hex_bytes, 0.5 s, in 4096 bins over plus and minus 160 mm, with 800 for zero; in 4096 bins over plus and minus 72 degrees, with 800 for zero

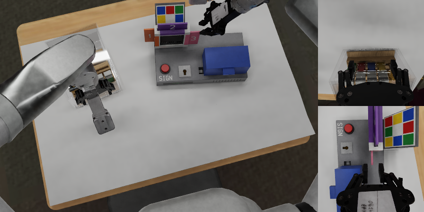R 124 895 449, -50 86 -3, -5 1 100, 21. L -173 961 274, 0 100 0, -92 0 -39, 68. Camera 1058, 0 97 25, 100 0 0

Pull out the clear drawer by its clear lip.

8048037F9800800800B0B7F98038068027F37F34F4
